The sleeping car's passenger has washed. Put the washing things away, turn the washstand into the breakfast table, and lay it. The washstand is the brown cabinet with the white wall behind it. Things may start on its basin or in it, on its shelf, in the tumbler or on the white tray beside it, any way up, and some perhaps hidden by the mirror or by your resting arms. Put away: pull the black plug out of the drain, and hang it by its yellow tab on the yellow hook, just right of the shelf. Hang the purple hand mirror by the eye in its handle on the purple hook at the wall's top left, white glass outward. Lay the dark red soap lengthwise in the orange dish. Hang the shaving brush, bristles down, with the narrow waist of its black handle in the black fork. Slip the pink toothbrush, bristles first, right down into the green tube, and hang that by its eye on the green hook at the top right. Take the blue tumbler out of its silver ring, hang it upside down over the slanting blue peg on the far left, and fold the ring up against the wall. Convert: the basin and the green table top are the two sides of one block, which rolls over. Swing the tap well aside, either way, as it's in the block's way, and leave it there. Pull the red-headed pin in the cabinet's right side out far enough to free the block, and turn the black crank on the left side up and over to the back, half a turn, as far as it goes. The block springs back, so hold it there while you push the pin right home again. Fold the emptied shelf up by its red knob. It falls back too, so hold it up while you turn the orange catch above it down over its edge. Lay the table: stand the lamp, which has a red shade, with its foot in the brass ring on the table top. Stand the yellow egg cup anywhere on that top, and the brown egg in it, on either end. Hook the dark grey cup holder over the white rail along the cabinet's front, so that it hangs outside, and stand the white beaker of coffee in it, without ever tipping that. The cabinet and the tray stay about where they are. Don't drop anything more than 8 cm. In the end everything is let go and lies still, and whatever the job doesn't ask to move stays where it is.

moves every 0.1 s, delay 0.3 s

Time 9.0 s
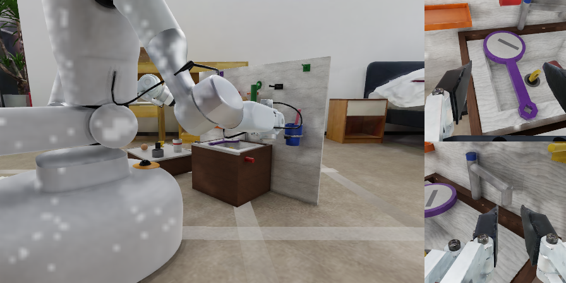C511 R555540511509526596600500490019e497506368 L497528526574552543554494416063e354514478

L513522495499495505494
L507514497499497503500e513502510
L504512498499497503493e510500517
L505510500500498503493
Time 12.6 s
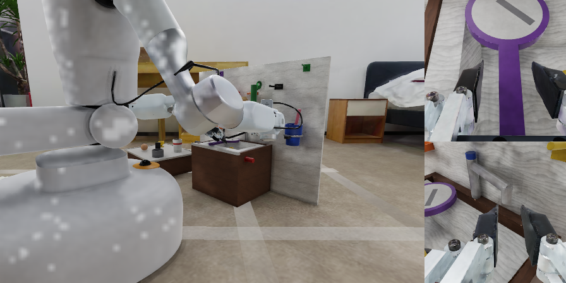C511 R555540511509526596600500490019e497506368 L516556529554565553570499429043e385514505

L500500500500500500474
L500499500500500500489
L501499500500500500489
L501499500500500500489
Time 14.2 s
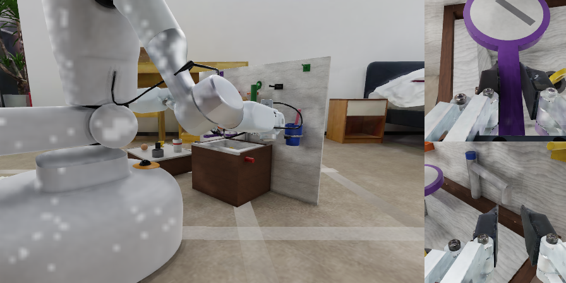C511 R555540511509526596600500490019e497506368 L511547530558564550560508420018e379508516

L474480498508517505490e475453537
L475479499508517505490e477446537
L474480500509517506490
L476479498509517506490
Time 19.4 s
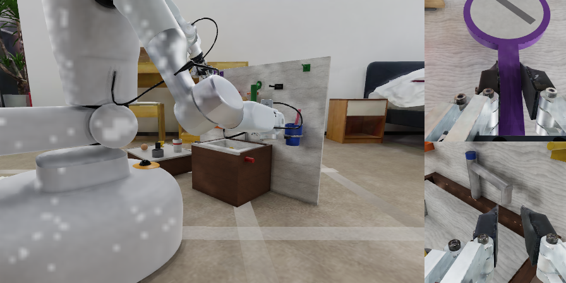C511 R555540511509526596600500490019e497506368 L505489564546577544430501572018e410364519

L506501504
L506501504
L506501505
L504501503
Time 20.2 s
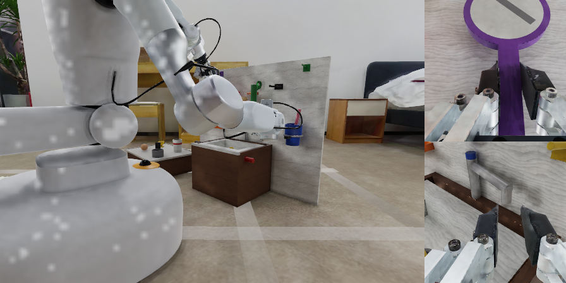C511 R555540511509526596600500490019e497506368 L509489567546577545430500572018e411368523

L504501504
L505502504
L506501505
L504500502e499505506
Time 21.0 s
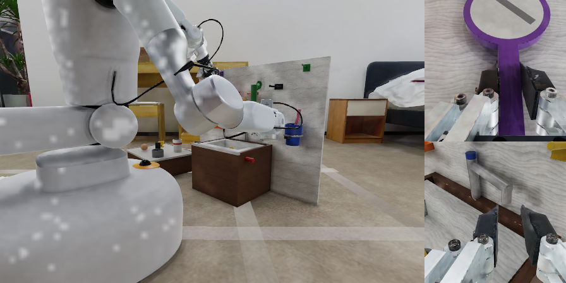C511 R555540511509526596600500490019e496506367 L512490570546576545430500572018e411371527

hold
R488504500494504501504 L500502500
R477508499488507503500 L500503500
R464504502488506504508 L500502500500500500514
R465503503489507504507 L500501500500500500514
R464503504489507504509 L493489494500500500512
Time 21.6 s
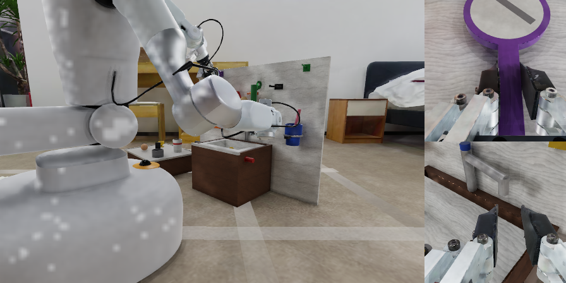C511 R553543510514533593599501485020e495507366 L512491570546577544430501572018e411372528

R463503505488507504507 L486477487500500500505
R464502505489507504509 L483471483
R466502506490506504507e523490504 L483474482
R476500505494503503500e535483497 L489484488e480494497
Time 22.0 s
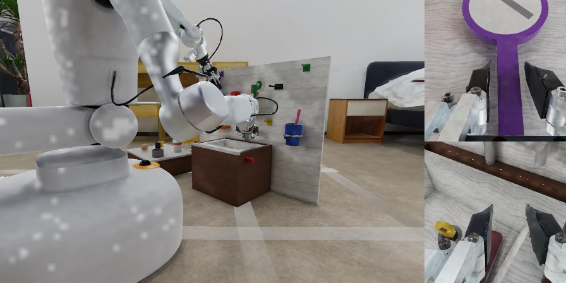C511 R542547509522552583596503472029e490509365 L510488569546577545430501571030e409370527

R483502500492501499507 L496494494e490500502
R482505499491504501506 L499500497
R479503502492503501500e536479513 L499501498
R488500502495501500500 L499501499
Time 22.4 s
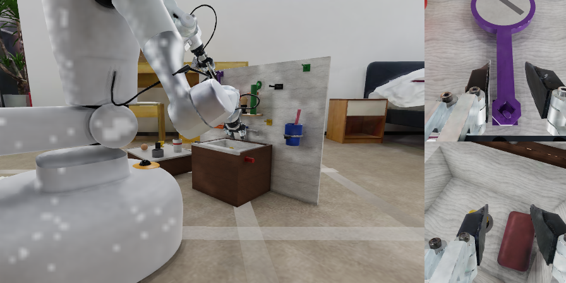C511 R531549510527565571592504462038e496506368 L505479564546576545430501571031e400365524

R491499502497501500505
R490501501496502501505e511494510
R487500504497501501500e513493512
R490498504497501500500
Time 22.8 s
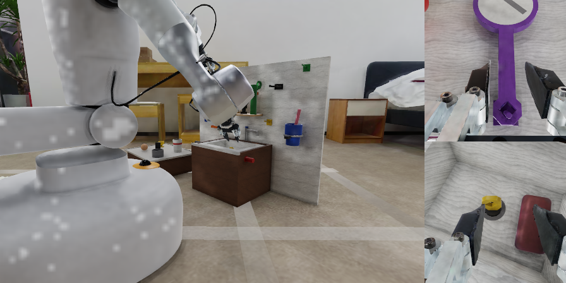C511 R526551510528571565591502458042e506501371 L505479564546577545430501572031e400366524

R491500502497501500500
R489499504498501501500e509495511
R490500503497501501500e511493511
R494498503
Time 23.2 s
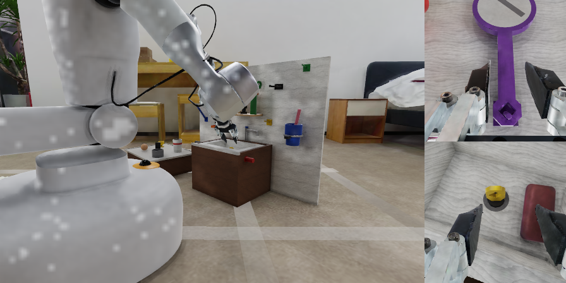C511 R522552509530575559589500455046e509499375 L505479564546577545430501572031e400366524

R496498503
R497499502e505496502
R497499502e505496502
hold
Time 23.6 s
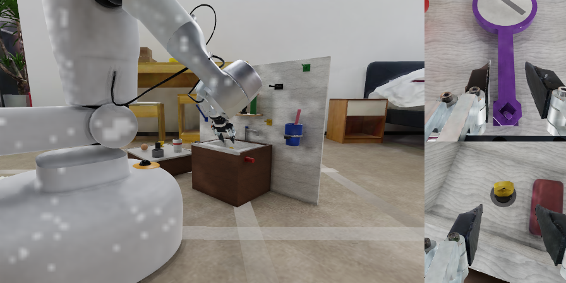C511 R520552510530577556589499454046e512498378 L505479564546577544430501572031e400366524

hold
hold
hold
hold
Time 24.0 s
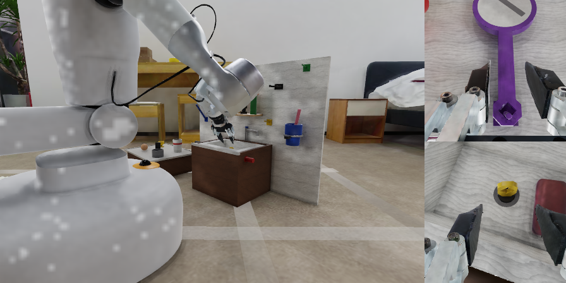C511 R519552510530577557589500454046e513497379 L505479564546577544430501572031e400366524

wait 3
R504509507
R507516512
R507517511500499500500e513489512
R504514509e517485511
R507512507
R506512506
R503508505e511489509
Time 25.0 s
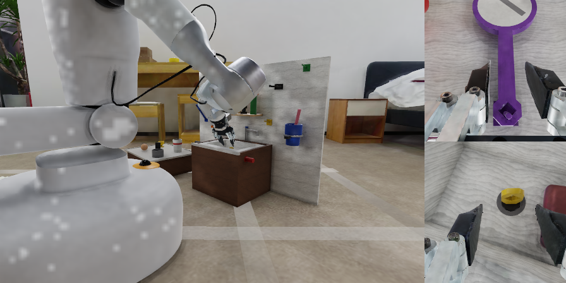C511 R521557514529576558589501455046e515495382 L505479564546577544430501572031e400366524

R502506505e514486509
R505506503
R505507503
R502507504
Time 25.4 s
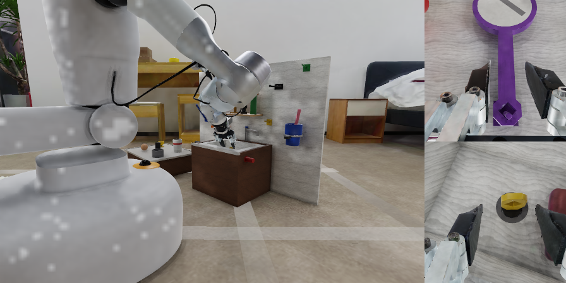C511 R522560517529576558589501455046e519492386 L505479564546577544430501572031e400366524

R502506506e509490510
R501504504e511487509
R502501501499499499462
R501501500500500500462
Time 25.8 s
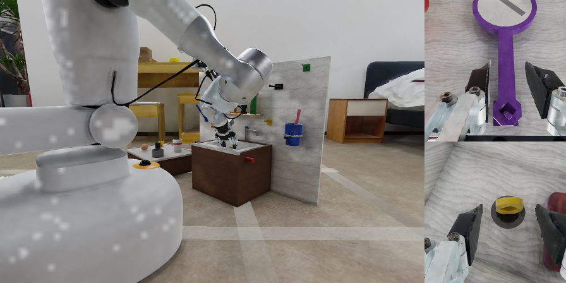C511 R523563518529577557589501454046e521489388 L505479564546577544430501572031e400366524

R501501500500500500472
R500501499500500500485
R500502499500500500485
R500501499500500500485
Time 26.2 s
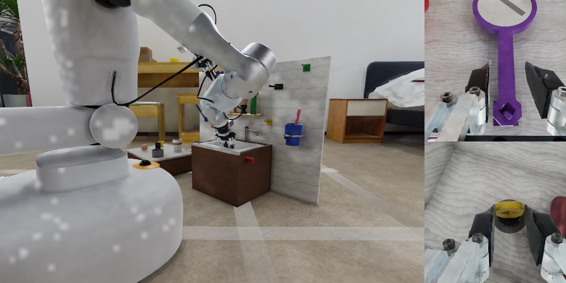C511 R524563519529576558589500455024e523486389 L505479564546577544430501572031e400366524

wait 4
R513488495501502502490
R525475492502503503490
R538464490505506503490
R546459488507509503490
R538458490509509505490e511478474
R537457491510510506490e509479475
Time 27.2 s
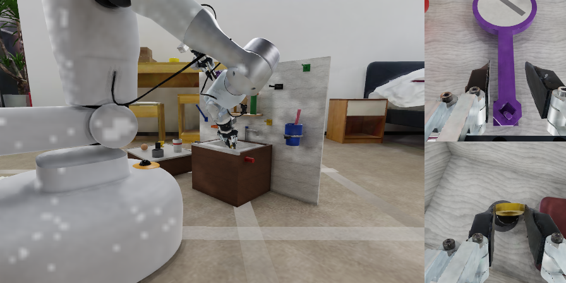C511 R531556516528576558587505451024e525483384 L505479564546577544430501572031e400366524

R538457490510510505490
R536457491511511506490
R535457491511511506490
R535457490510511506490
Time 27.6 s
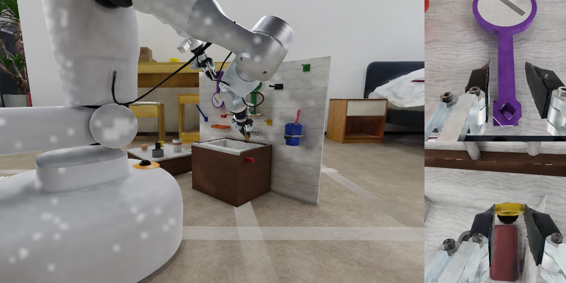C511 R545541511530571564579520441024e528476374 L505479564546577544430501572031e400366524

R522473494506506504490
R509488499503502500490
R500497501
R499498501
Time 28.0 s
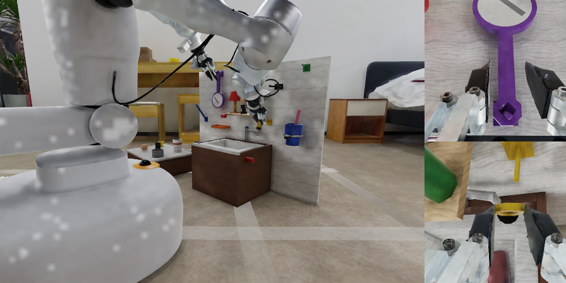C511 R558527507533566568568534435024e528473367 L505479564546577544430501572031e400366524

R499497502
R500497502
R500498502
R500498501
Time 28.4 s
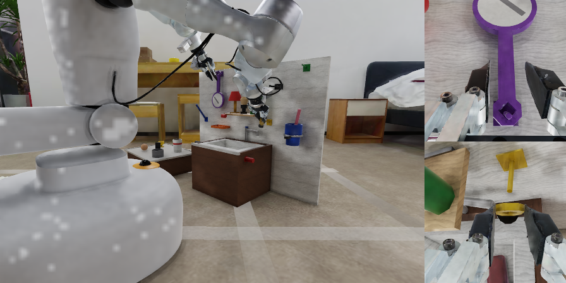C511 R558527507533565568568534435024e528473366 L505479564546577544430501572031e400366524

R500498501
R500498501
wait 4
R502500502
R504501504
R506502505
R505502503
R505502503
R505503504
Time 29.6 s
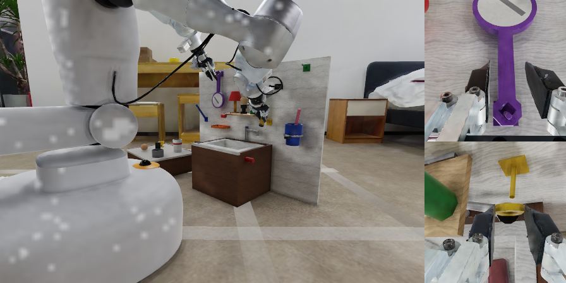C511 R559527509533565569568534435024e529473367 L505479564546577544430501572031e400366524

R505503505
R504503503
R504502504
R505503505
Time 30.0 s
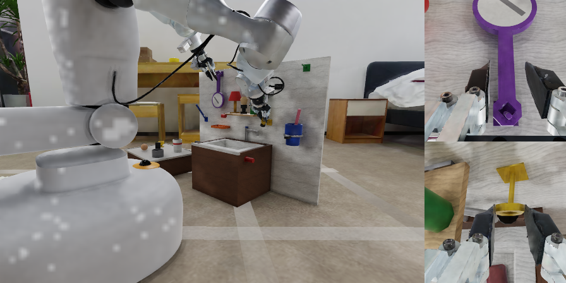C511 R560527510533565569568534435024e529473369 L505479564546577544430501572031e400366524

R505503505
R503502503
R503503504
R504503505
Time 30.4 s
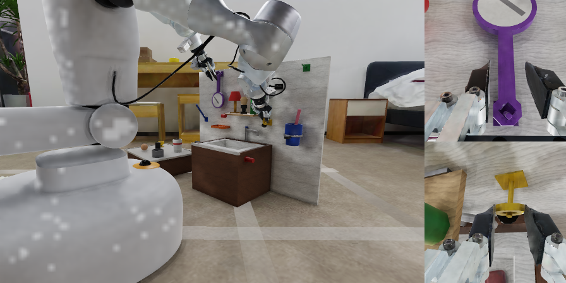C511 R563527512533565569568534435024e529473371 L505479564546577544430501572031e400366524

R505503505
R504502504
R502502502
hold
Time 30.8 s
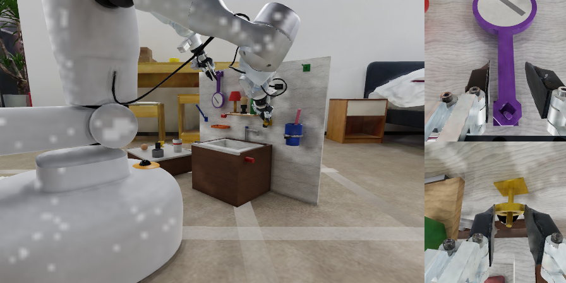C511 R564528514533565569568534435024e529474373 L505479564546577544430501572031e400366524

hold
hold
R500503500 L501512491501505501500
R500504500 L501524483501511501500
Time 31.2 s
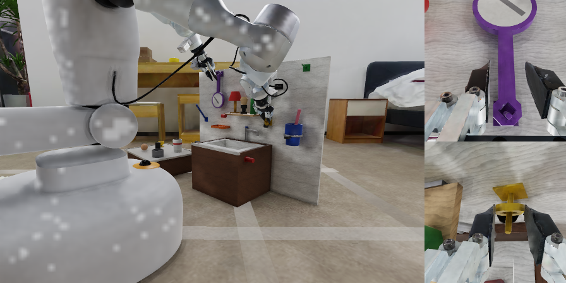C511 R565528514533565569568534435024e530474374 L505479564546577544430501572031e400366524

R500504499499500500514 L499533478500512503507
R499503499500500500514 L498533480500511503507
R494492489500500501512 L501531480500512502509e509511511
R490482479500500501505 L499531480500512503506e509513512
R490475473 L499531479500512503507
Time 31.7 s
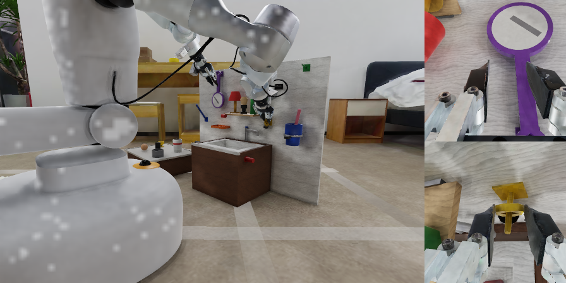C511 R565529515533565569568534435032e530473372 L507489556552577538443498582036e403369527

R488476472 L501530478500512502505
R492486482 L499520488499507501500
R498496493 L499520488499507502505
R500502497 L501524485501510502500
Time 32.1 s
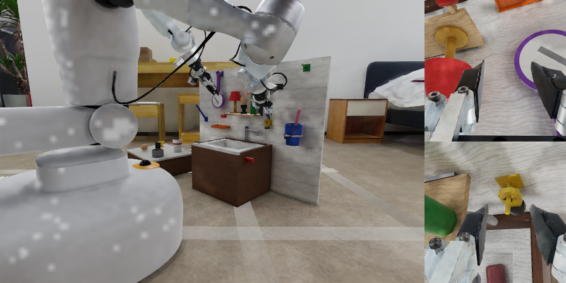C511 R561522507533565569568535435036e529471367 L507500549555578530457496590043e406372530

R500502497 L501530481501512502507
R500502497 L500531480500512503505
R500502498 L499531480500512503507
Re503494500 L502529482501512502505e517518507
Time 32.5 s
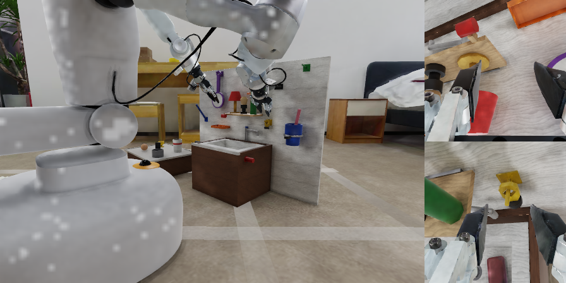C511 R560519505533565569568534435036e529469363 L507509543557579523470495595048e411376532

Re503494500 L501530482500511502507e516519508
L502530481500511502505
L503529482500512502507
L503530482500513502505
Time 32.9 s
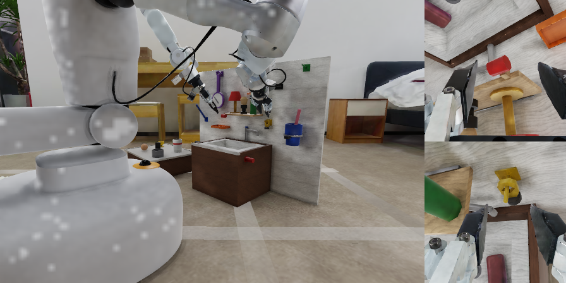C511 R560520504533565568568534435036e529468363 L507523533557581511489494599056e419383534

L504529483501513502507
L505529482501513503505e514525507
L509528483500513502508e512527509
L512527482499513502506
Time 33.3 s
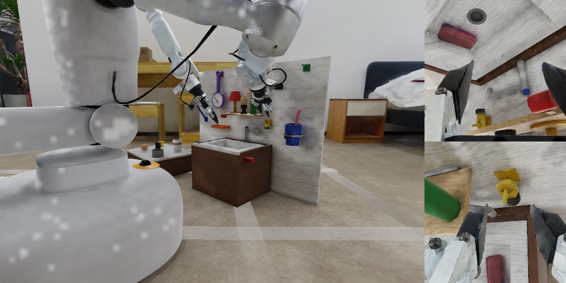C511 R560520504533565569568534435036e530468363 L508534525556583501509493599063e427391536

L517525484499515502509
L520524485499516502506e516528503
L524519491499514502509e510528505
L525512493498511501506
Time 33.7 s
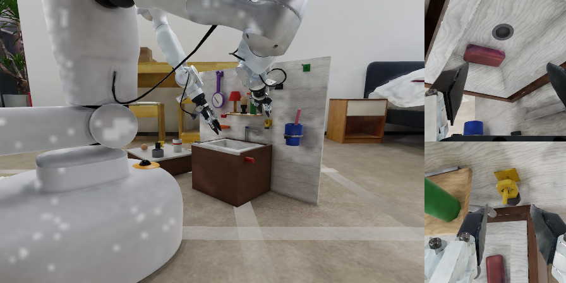C511 R560520504533565569568534435036e530467363 L512546517551585488530495595072e434400537

L524507497499509500500
L514504499500505500500
L511503500500504501506e498514507
L511504498499506501506e496517509
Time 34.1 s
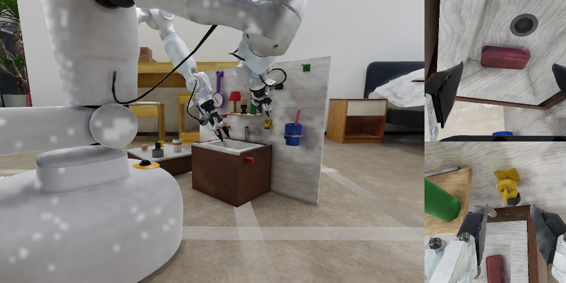C511 R560520504533565569568534435036e530467363 L520552513546586477547498588080e438409538

L514503498499504500500
L511502499500503500500
L509502498499504500500e500511503
Re502495500 L508503499499504500500e498513505
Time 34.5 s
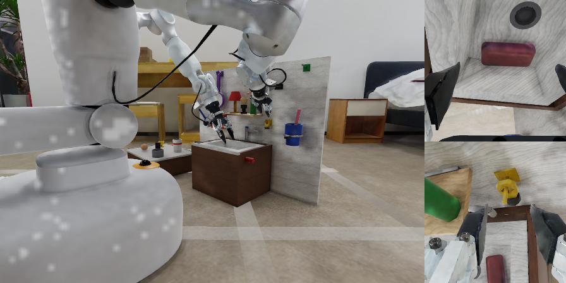C511 R560520504533565569568534435036e530467363 L523553512543586474552499585085e439413539

Re502495500 L509503500499502500500
L508502499500503500500
L505501499
L503500500e497505503
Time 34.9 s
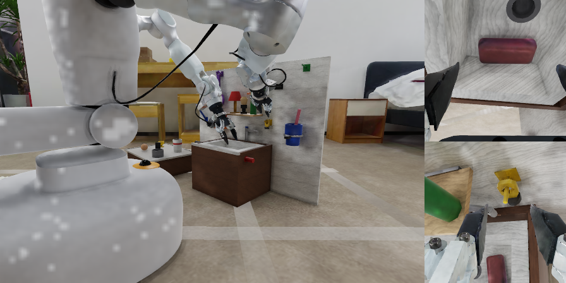C511 R560520504533565569568535435036e530467363 L526554511541586471557500582085e440417539

Le496505504
hold
hold
hold
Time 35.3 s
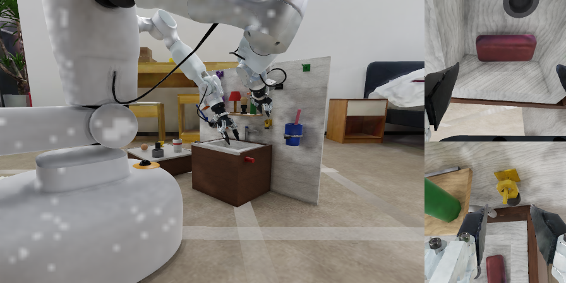C511 R560520504533565569568534435036e530466363 L527555511540587470559500581085e440419539

hold
hold
hold
L505511497
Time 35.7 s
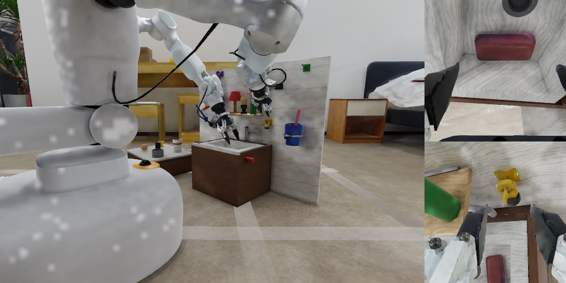C511 R560520504533565569568534435036e530466363 L528555511541586470559500581085e441420539

L510519494500499500500
L509517493
L508512496e500521503
L508511498e497521505
L507510497
L506506498
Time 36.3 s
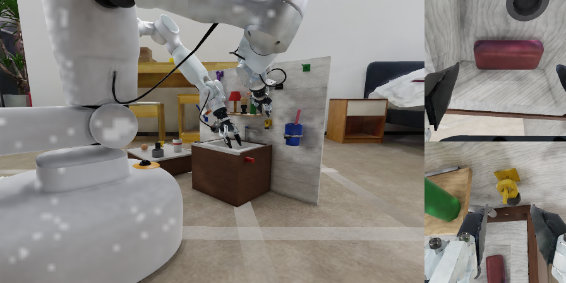C511 R560520504533565569568534435036e530466363 L531561509540587471559500581085e443426538

L505505498
L504506498e497513503
L504506498e495515504
L504505498
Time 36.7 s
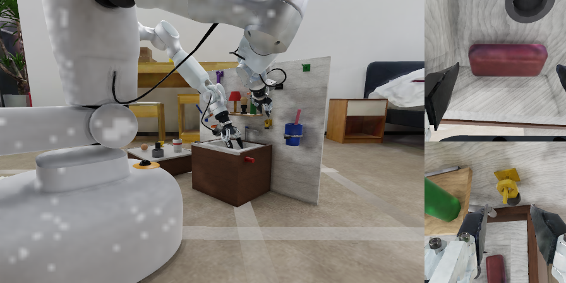C511 R560520504533565569568534435036e530466363 L532564508541586470558500581085e443431539

L505505499
L503504499
L502501499500500500472
L502499500500500500472e496505503
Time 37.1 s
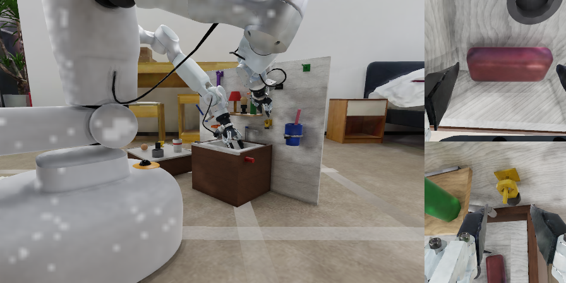C511 R560520504533565569568534435036e530466363 L534567507541586471558500582085e442435539

L501499500500500500479e496505503
L501499500499499500486
L500499500500500500486
L500499500500500500486
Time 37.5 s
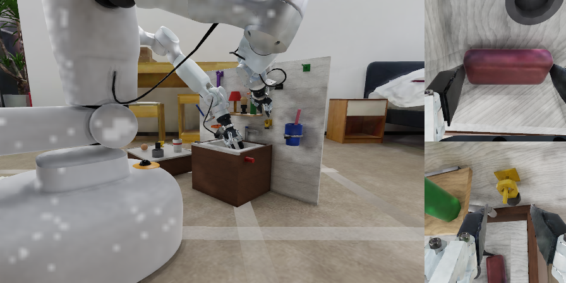C511 R560520504533565569568534435036e530466363 L534568507540587471558500581073e442437539

hold
hold
hold
hold
hold
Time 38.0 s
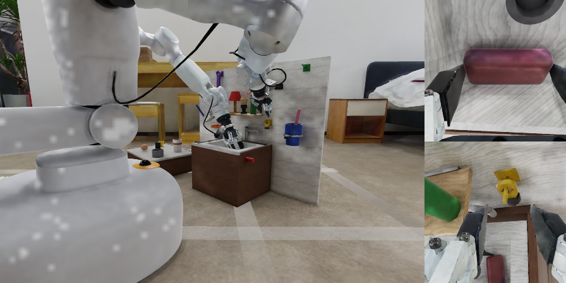C511 R560520504533565569568534435036e530466363 L534568507541586471558501582073e442436540

L499488500
L499476501500499500490
L494473506500491498490
L486479509499484498490e469492521
L477486507498482499490e465498521
L481484505498482499490
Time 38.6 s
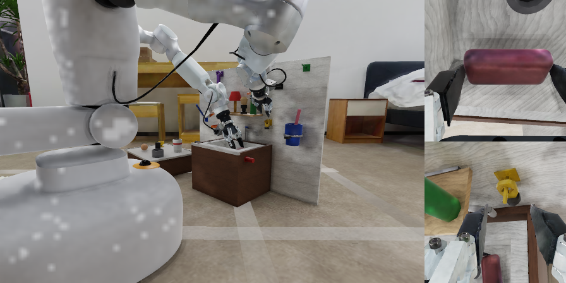C511 R560520504533565569568534435036e530466363 L534562508542586472555500584073e439433542

L480484506498482499490
L482482510499482498490
L480483514499482499490
L481483516499482500490
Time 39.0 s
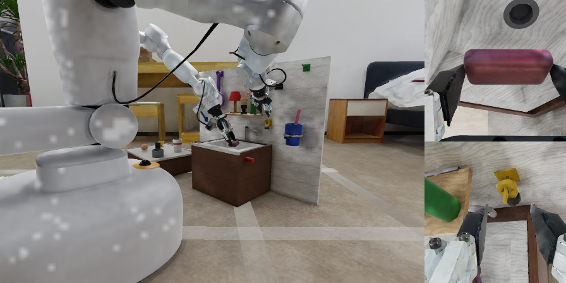C511 R560520504533565569568534435036e530466363 L525555514551585486527500596073e425431550

L483483520499483500490
L484483522498484499490e472501508
L486484525499484500490e473502507
L486486525499485501490
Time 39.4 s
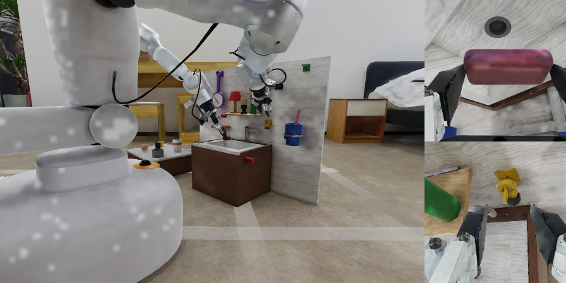C511 R560520504533565569568534435036e530466363 L517549522552585499500501600073e414429554

L487486524499486500490
L487485529499486500490
L489485529499485500490
L491485531500485501490
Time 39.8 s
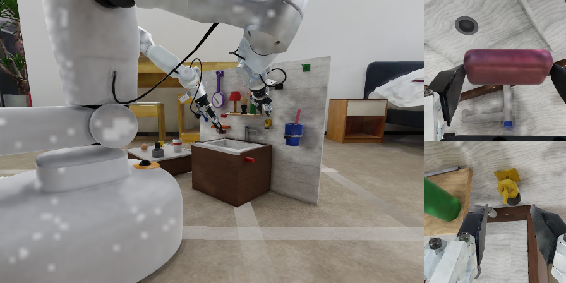C511 R560520504533565569568534435036e530466363 L511543533551585510478502597073e405429556

L495485530500485501490
L498485533500484500490e493501501
L500490521500490499490e495503501
L504493518500491500490
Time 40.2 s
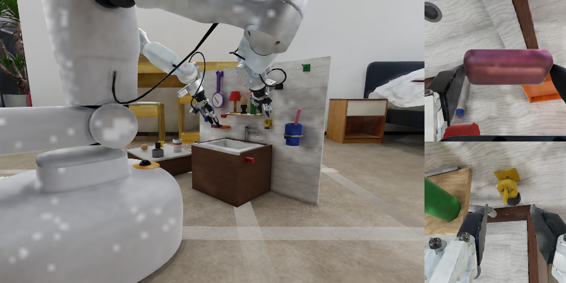C511 R560520504533565569568534435036e530466363 L506537545546587520457502590073e399427557

L505494519500489501490
L508492521501490500490
L505495513501494500490
L506496510501495500490
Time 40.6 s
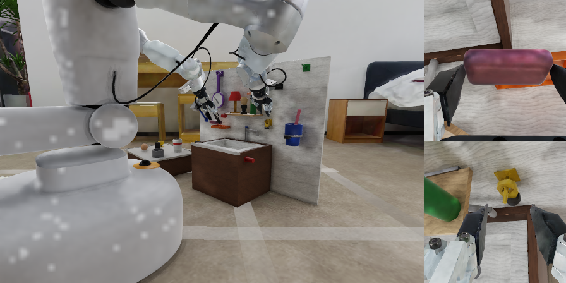C511 R560520504533565569568534435036e530466363 L507534552542587526445502583073e399427557

L506496510500495500490
L507495511500495499490
L505496510501495500490
L505497508501496500490
